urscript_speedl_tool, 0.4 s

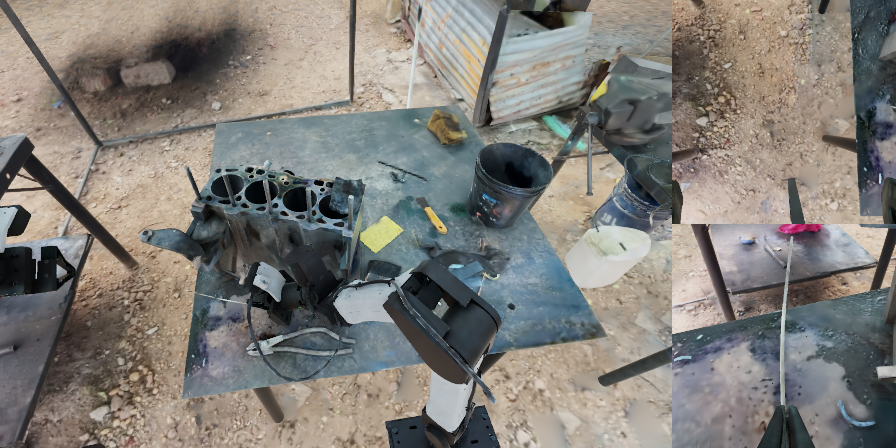R -182 706 360, -89 45 10, 12 2 99, 2. L -486 491 298, -6 87 49, 99 -1 14, 98. Camera 799, 0 77 64, 100 0 0

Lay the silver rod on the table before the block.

speedl(in_tool([-0.085, 0.007, 0.062, -0.03, -0.07, 0.02]), a=5) # right
rq_move(255) # right
speedl(in_tool([0.000, 0.000, 0.000, 0.00, 0.00, 0.00]), a=5) # left
rq_move(0) # left
